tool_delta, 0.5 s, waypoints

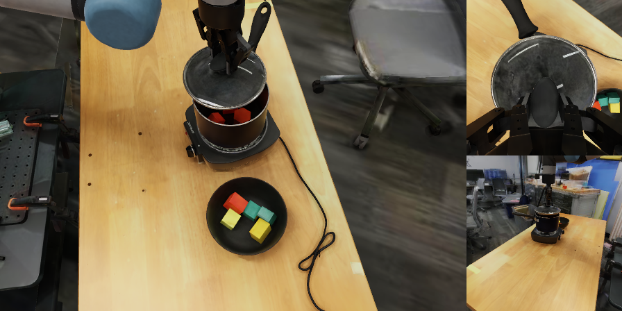R -19 529 477, 0 100 0, 68 0 -73, 34. Camera 795, 0 89 46, 100 0 0

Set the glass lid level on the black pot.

R496521523500500499466
